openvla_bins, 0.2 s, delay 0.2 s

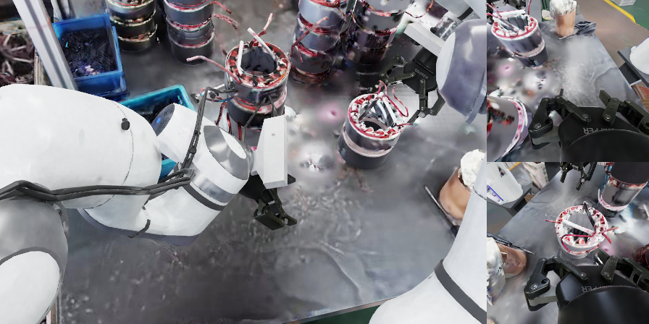R 330 -112 1006, -53 76 38, -63 -65 42, 88. L 100 80 906, 67 41 62, -3 85 -52, 88. Camera 884, 4 -52 -85

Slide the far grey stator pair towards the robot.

126 133 134 129 128 128 254 128 128 128 128 128 128 255
